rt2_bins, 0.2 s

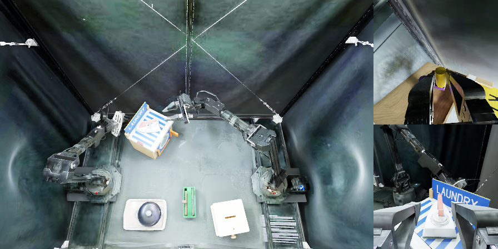R 291 110 295, -25 96 -15, 97 25 3, 42. L 350 332 122, 64 -47 -61, 52 -32 79, 16. Camera -219 12 1231, 44 -1 -90, 1 -100 1

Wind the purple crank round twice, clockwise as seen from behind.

0 129 123 129 128 128 128 95 128 128 128 128 128 128 255
